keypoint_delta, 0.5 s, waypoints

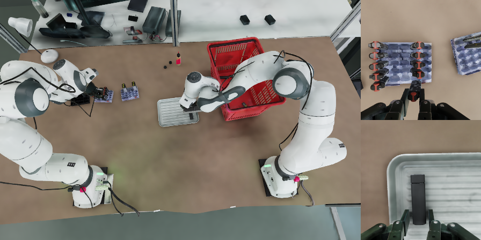R 50 1149 584, -3 100 0, -99 -3 -15, 34. L -523 1085 647, 18 98 7, 98 -18 -2, 20. Camera 1166, -1 91 41, 100 1 0

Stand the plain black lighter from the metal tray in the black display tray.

R500499501503501499494501499 L499512507479503499517496498
